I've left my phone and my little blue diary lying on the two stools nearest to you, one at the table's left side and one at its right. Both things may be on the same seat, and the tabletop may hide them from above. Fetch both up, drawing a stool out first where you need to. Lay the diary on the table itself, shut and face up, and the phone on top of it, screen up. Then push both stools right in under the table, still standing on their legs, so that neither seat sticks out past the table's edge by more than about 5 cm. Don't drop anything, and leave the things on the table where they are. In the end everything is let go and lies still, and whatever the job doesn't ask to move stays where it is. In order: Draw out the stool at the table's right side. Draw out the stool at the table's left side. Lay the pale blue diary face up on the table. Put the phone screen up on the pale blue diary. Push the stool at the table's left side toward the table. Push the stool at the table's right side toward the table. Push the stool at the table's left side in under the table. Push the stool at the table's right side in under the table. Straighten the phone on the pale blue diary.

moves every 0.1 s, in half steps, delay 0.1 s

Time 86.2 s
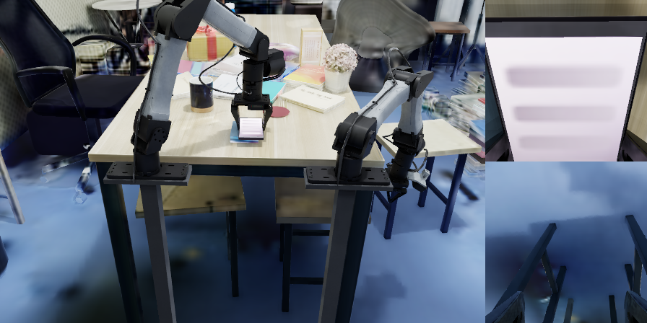C531 R630719568493598517479515403067 L505641542498600497600502496072

L481494511502510496490
L490500507502508496490
L492500506
L492502504
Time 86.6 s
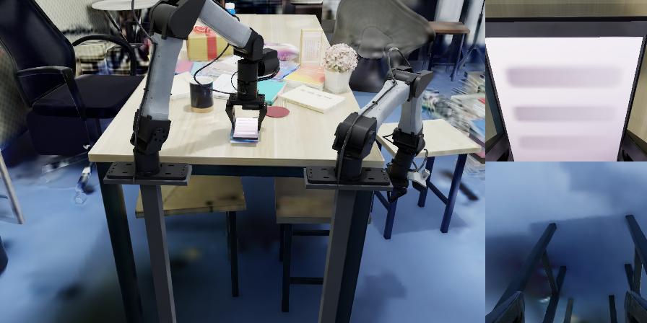C531 R630719568493598517479515403067 L502641543499600497600501493072

L492502504
L492502504
L492502506500502500521
L492502504500502500521
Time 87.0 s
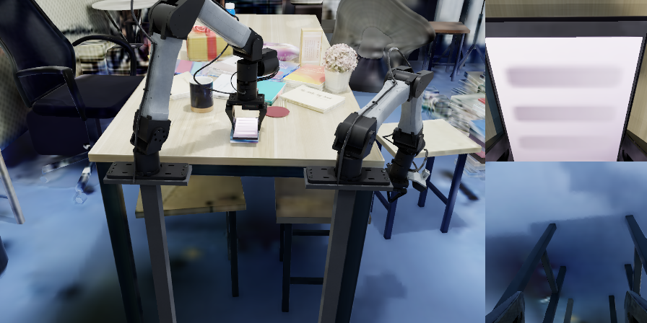C531 R630719568493598517479515403067 L502641543499600498600501492074

L494500504500502502514
L498498504
L500496504
L502496504
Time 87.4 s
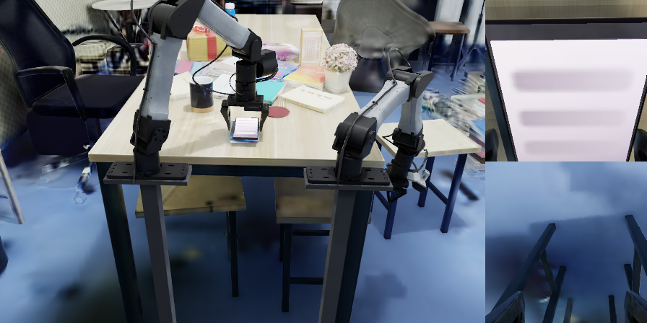C531 R629719568493598516479515403067 L501642543499600498600501492091

L504496504
L504496502
L504488504
L504478504
L506454504
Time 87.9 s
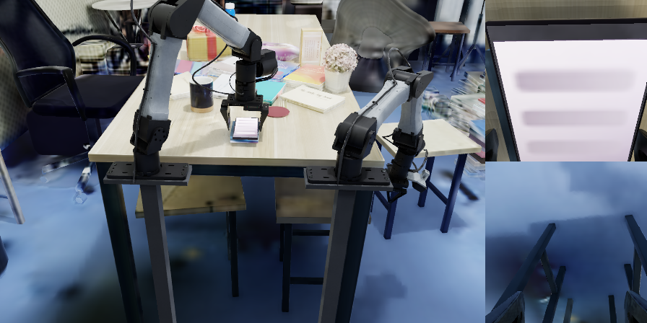C531 R629719568493598516479515403067 L501642543498600497600502491091

L508432506
L510412509504500494500
L511400511507500490500
L511398511509500490500
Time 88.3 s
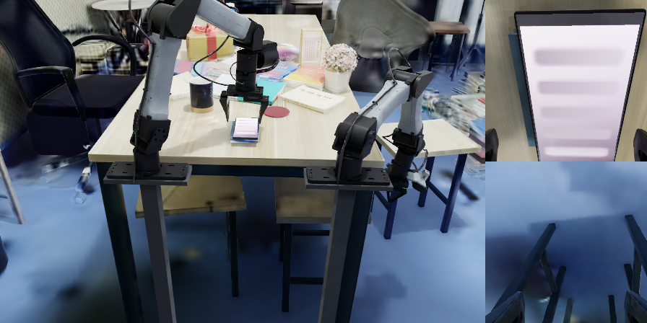C531 R629719568493598516479515403067 L500633543495600495600504491091

L512404509506500492500
L510426507506500492500
L510444507506500492500
L504464502504500494500
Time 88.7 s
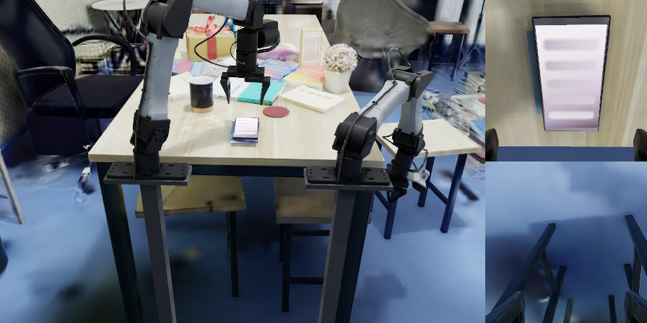C531 R629719568493598516479515403067 L501620544497600497600503491091

L504474502504500494500
L504480500
L504482500
L504482500
L502482500
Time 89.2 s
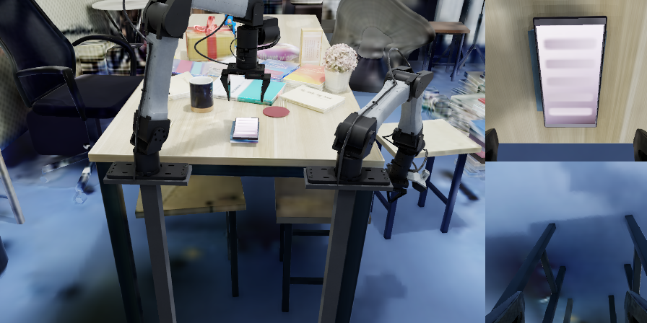C531 R629719568493598516479515403067 L502619544497600497600502491091

L502484500
L502488500
L502496500
hold
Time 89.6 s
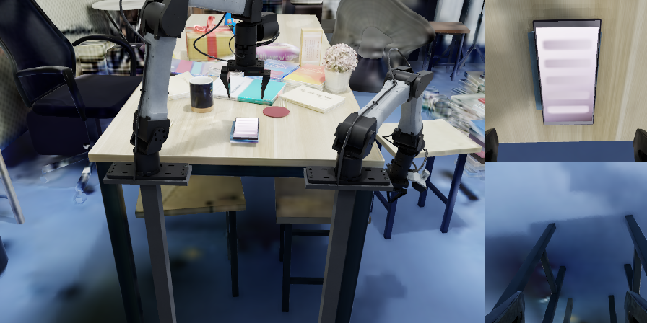C531 R629719568493598516479515403067 L502617544500600499600500491091

hold
hold
hold
hold
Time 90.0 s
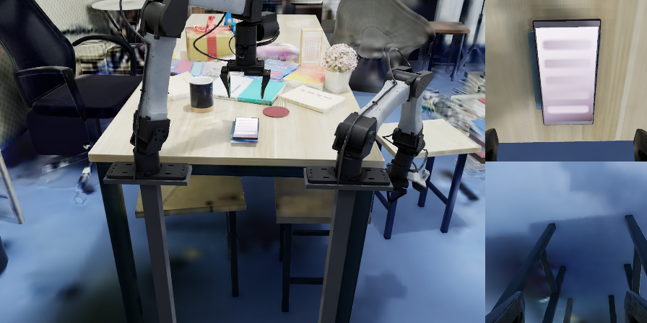C531 R629719568493598516479515403067 L502617544500600499600500491091

hold
hold
hold
hold
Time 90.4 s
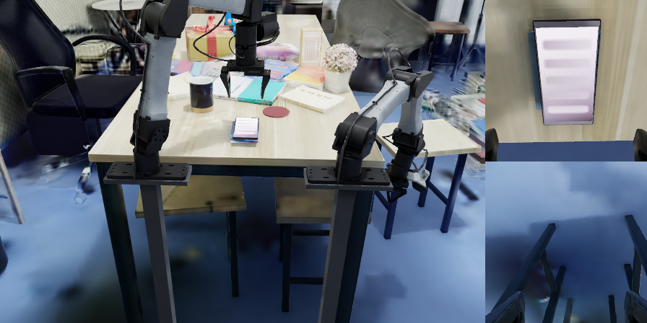C531 R629719568493598516479515403067 L502617544500600499600500491091

hold
hold
hold
hold
